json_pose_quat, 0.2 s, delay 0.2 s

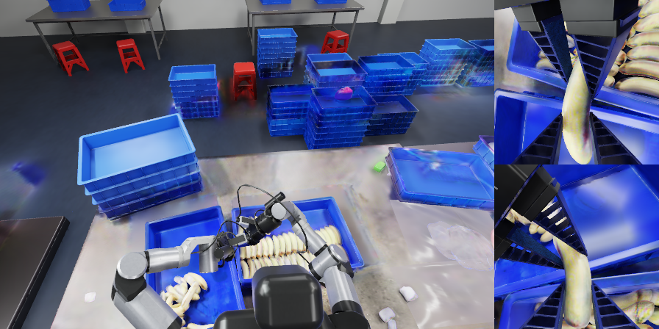R 446 80 168, -12 75 -65, 98 -2 -20, 31. L 439 116 169, 51 -31 -81, -86 -29 -43, 32. Camera -111 71 1253, 70 -4 -71, -7 -100 -1
{"right": {"position": [0.446, 0.080, 0.168], "rotation": [0.353, -0.676, -0.606, -0.226], "gripper": 0.031}, "left": {"position": [0.439, 0.116, 0.169], "rotation": [0.039, -0.742, 0.593, -0.309], "gripper": 0.032}}

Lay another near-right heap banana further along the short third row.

{"right": {"position": [0.446, 0.078, 0.167], "gripper": 0.014}, "left": {"position": [0.439, 0.117, 0.170], "rotation": [0.039, -0.743, 0.593, -0.309], "gripper": 0.047}}
